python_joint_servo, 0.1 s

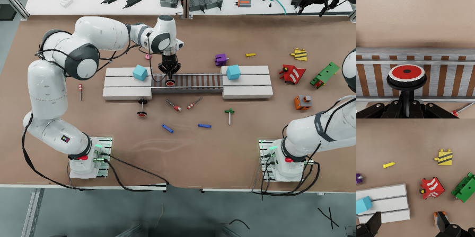R joints -2 -1 -2 -100 0 97 3, 549 -563 418, -5 1 -100, -13 -99 0, 88. L joints -28 33 -16 -101 -4 122 -42, 425 88 99, -26 -1 -97, 2 -100 1, 8. Camera -248 14 1157, 36 2 -93, 1 -100 -2
right.servo_j([-0.030, -0.012, -0.041, -1.739, 0.002, 1.695, 0.059])
right.gripper.move(0.088)
left.servo_j([-0.481, 0.583, -0.275, -1.761, -0.062, 2.127, -0.737])
left.gripper.move(0.008)

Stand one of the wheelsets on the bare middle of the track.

left.servo_j([-0.483, 0.590, -0.273, -1.754, -0.057, 2.119, -0.737])
left.gripper.move(0.000)
